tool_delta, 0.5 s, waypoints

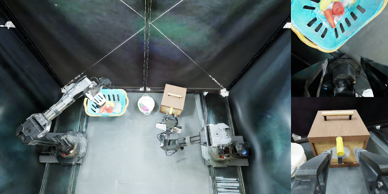R 181 1109 413, 26 20 95, 97 -1 -26, 40. L -271 998 436, -2 100 -2, 74 0 -67, 62. Camera 1252, 1 90 43, 100 -2 0

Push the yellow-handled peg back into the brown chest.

R490495473503499500501 L499500501500500500499
